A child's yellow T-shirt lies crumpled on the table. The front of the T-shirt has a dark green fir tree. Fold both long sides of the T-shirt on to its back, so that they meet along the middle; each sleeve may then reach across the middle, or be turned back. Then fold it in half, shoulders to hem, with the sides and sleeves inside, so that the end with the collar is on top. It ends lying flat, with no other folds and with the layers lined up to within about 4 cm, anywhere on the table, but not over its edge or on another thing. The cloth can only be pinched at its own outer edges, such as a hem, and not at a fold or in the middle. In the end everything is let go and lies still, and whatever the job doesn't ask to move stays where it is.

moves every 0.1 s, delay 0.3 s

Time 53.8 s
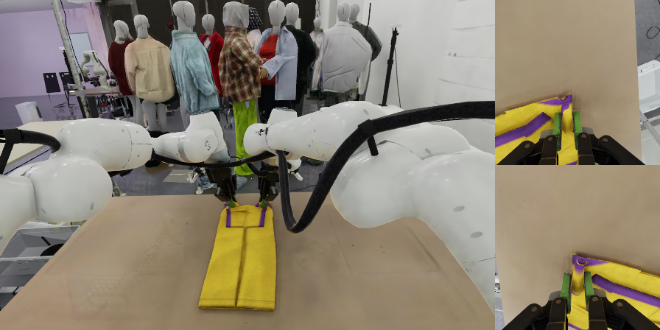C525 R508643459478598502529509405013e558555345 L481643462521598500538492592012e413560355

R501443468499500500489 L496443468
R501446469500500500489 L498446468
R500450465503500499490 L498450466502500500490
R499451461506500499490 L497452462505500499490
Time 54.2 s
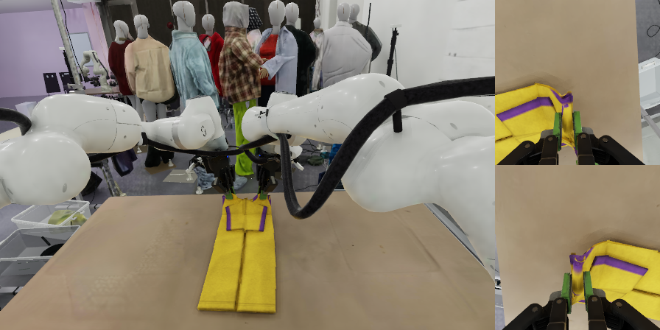C525 R507630452478598501529508405012e559545339 L481630455520598500538492592012e411548350

R499459454512500499490 L496459453512500499490
R499466449516500499490 L496465449517500499490
R500476443521500499490 L496475443521500499490
R500478442524501499490 L495479442523500499490
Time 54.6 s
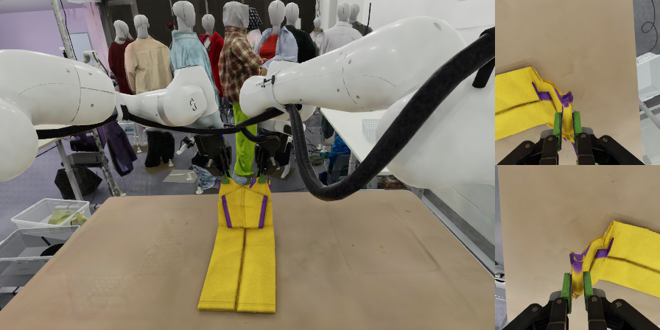C525 R506605437479597508530514406012e565526321 L480605440521598506538487591012e406528332

R502492443526501499490 L494493441527499498490
R502502463516500500490 L496502464517499499490
R503508471515501499490 L496509463519500499490
R501503483513501499490 L498503484512500500490
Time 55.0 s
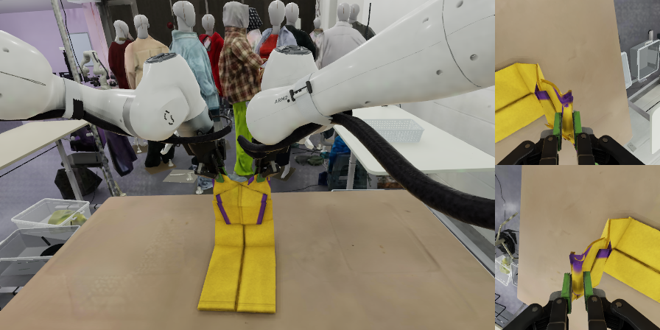C525 R505593415480591537531542414012e581511296 L479592418523591535538459583012e399512301

R499509468516501499490 L497515462517500499490
R502514471513500500490 L497512478510500500490
R502521464520500499490 L498520468516500499490
R500515475514500500490 L497511481510500500490
